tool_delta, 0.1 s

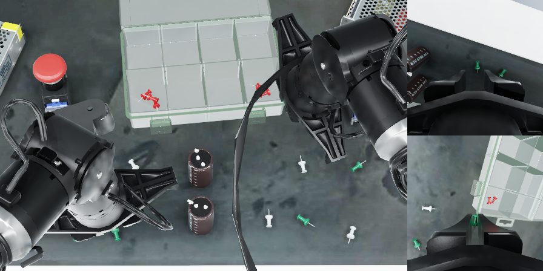R 105 778 474, -15 93 35, -35 -38 86, 7. L -99 809 339, 7 98 16, -95 12 -29, 26. Camera 853, 0 88 48, 100 0 0

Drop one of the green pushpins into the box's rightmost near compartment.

R500500500500500500493 L501501503499501500501
